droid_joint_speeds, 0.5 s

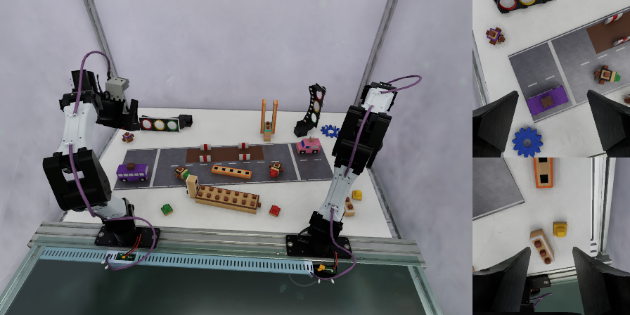R joints -29 97 88 -68 -1 -17, 282 -467 152, 20 -9 -98, -21 -98 5, 54. L joints 20 63 68 -48 26 24, 292 346 249, 76 -20 -62, -26 -97 -2, 88. Camera -459 -83 819, 72 5 -69, 6 -100 -1

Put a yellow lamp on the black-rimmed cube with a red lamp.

[-0.16, 0.08, -0.19, 0.05, 0.01, -0.08, 0.38, 0.00, 0.00, 0.00, 0.00, 0.00, 0.00, 0.00]
